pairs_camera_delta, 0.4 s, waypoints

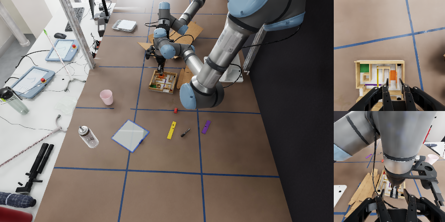R -24 -391 1312, -2 98 18, -100 -3 2, 62. L -38 -277 1372, 0 58 82, 22 -80 56, 35. Camera 1020, -1 -57 -82

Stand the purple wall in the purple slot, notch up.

R: position x=+0 y=+0 z=+0 grip=+1 | L: position x=-1 y=-9 z=-12 rotation rx=+0.1 ry=-0.1 rz=+0.1 grip=-1
